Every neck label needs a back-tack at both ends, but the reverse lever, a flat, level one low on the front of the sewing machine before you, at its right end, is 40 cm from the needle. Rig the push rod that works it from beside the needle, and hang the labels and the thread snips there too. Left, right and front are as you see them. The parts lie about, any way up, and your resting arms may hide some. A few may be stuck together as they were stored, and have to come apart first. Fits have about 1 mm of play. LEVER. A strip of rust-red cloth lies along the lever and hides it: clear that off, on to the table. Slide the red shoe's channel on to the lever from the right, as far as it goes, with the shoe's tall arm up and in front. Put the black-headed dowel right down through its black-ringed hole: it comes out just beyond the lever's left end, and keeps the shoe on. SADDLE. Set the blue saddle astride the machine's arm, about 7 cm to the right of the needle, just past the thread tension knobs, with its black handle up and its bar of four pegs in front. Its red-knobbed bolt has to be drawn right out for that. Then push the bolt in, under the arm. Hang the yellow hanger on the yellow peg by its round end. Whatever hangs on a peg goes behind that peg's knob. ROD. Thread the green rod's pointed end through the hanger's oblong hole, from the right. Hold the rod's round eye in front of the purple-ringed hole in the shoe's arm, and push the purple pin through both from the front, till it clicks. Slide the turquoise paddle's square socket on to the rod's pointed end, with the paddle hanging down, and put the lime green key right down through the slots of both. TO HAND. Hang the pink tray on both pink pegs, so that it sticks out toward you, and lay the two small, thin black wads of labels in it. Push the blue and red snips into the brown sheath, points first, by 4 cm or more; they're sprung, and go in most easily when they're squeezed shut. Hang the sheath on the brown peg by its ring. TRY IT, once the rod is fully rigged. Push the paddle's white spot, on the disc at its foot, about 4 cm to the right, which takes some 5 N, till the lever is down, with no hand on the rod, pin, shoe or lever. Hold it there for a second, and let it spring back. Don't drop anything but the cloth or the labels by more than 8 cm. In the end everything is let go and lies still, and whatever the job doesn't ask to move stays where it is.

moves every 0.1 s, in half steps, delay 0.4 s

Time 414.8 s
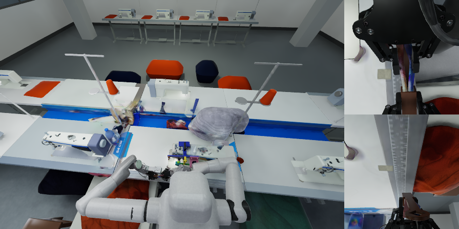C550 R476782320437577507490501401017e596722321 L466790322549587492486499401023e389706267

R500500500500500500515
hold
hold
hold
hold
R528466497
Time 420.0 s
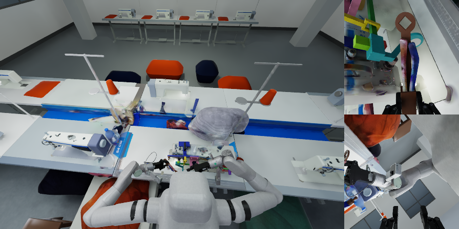C550 R522717308411540479493441419036e639718278 L490769341583546533476581447023e394724254

L490492481508502497490e507500475
L495498492e503498490
hold
hold
hold
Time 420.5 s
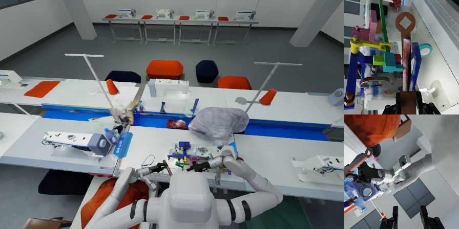C550 R522717308411540479493441419036e639718278 L487762333589530533481593468023e398727241

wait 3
L504498500497498492490e504504498
L518492496489488473490e514518480
L533490492478474450490e534534458
L537490492468462431490e552546440
L530492497459452420490e569548428
L517502504454444414490e584546420
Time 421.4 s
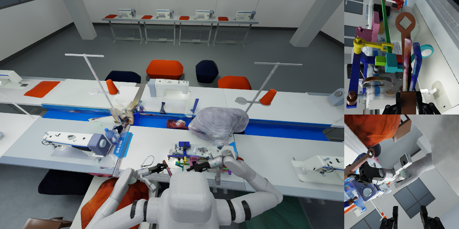C550 R522717308411540479493441419036e639718278 L488761333590525535487593466023e400728238

L502516504452438415490e596540419
L494534499451436421490e600528423
L491546491452440431490e599518431
L496552484457450442490e590508444
L502546482467462457490e572504460
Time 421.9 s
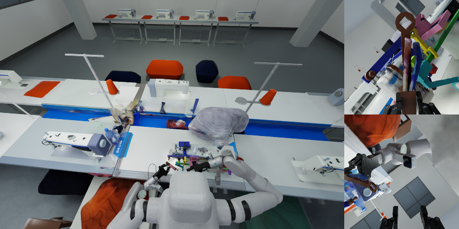C550 R522717308411540479493441419036e639718278 L493758335570484570561563452023e414738223

L506530485479478476490e544500477
L507512493491492491490e517500490
L504504498
hold
hold
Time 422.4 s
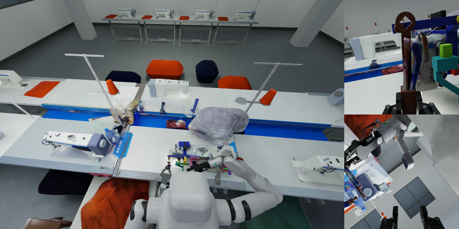C550 R522717308411540479493441419036e639718278 L490768333523490597597508478023e435742209

hold
L502500502
L501500506
L501500510498500498490
L501500510
L503496506
L501498506
L501498508
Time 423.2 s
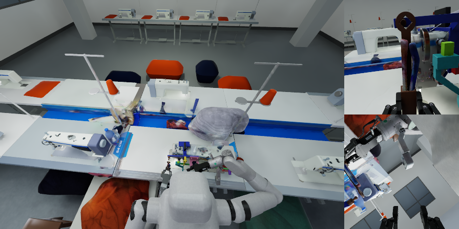C550 R522717308411540479493441419036e639718278 L491769333520492598598504480023e437742208

L501498510
L501498510
L501498508
L501500508
L499500508
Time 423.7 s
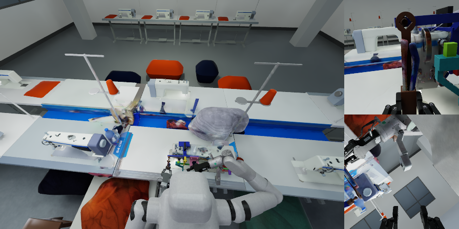C550 R522717308411540479493441419036e639718278 L491769335520493598598504480023e438743209

L499500510
L499500510
L499500508
L499500508
L499500508
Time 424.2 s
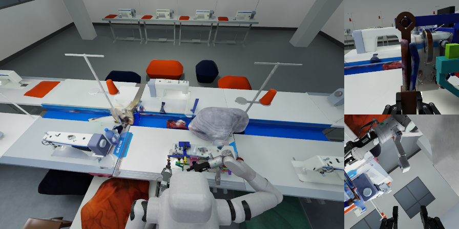C550 R522717308411540479493441419036e639718278 L491769336520493598598504480023e438745210

L499500510
L499500510
L499500506
hold
hold
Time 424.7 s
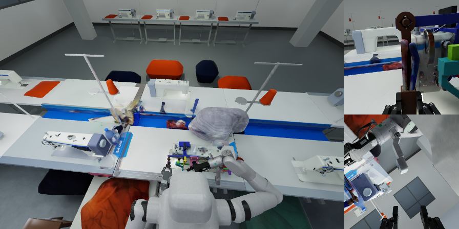C550 R522717308411540479493441419036e639718278 L491769338520493598598504480023e438746211

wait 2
L502500504502500498490
L505502506504500496490
L507504505504498496490
L507504505504498496490
L507502505506500495490
L504502504506500495490
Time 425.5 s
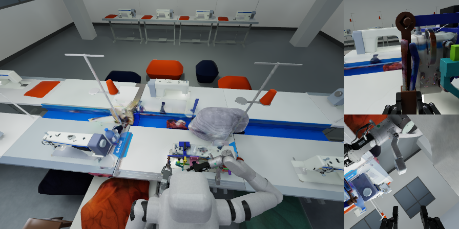C550 R522717308411540479493441419036e639718278 L491769339520492598598503480023e439747212

L504502502
hold
hold
hold
L500500498500500500524
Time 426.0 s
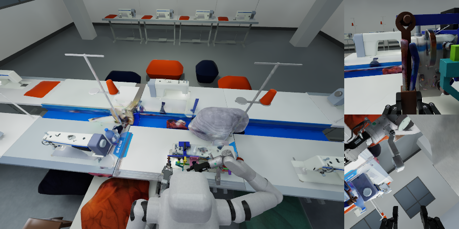C550 R522717308411540479493441419036e639718278 L492770341519487597598500481023e441749214

L500500498500500500524
L500500500500500500518
hold
hold
hold
